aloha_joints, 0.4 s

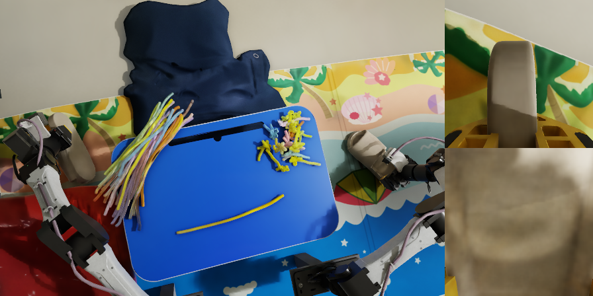R joints -63 169 119 -43 -6 -96, 234 -637 -214, 8 11 -99, 54 -84 -5, 75. L joints 30 180 142 -23 27 1, 574 477 -173, 59 -17 -79, 25 -89 37, 15. Camera 331 137 952, 9 -15 -99, -19 -97 13
[0.522, 3.140, 2.476, -0.409, 0.463, 0.021, 0.16, -1.095, 2.954, 2.081, -0.758, -0.107, -1.671, 0.79]

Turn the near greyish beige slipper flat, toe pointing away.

[0.523, 3.141, 2.480, -0.399, 0.481, 0.019, 0.00, -1.095, 2.954, 2.080, -0.758, -0.107, -1.671, 0.36]
